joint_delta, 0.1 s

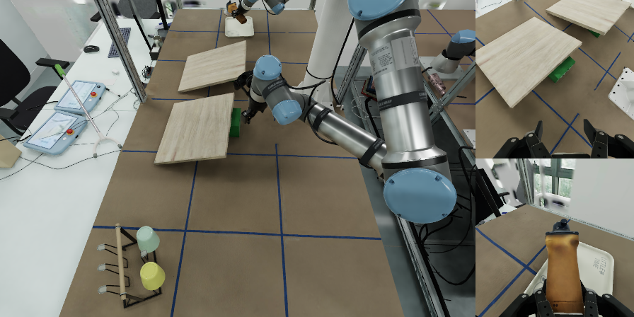R joints 49 -110 110 -72 77 106, 441 -780 134, 36 -62 -70, -85 -52 2, 55. L joints -56 -75 -135 -114 -133 -14, 334 416 292, 7 -32 -95, -73 -66 16, 74. Camera 374 1121 1000, 3 -57 -82, -100 -3 -1

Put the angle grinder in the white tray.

R502492478518497511459 L500500500500500500501
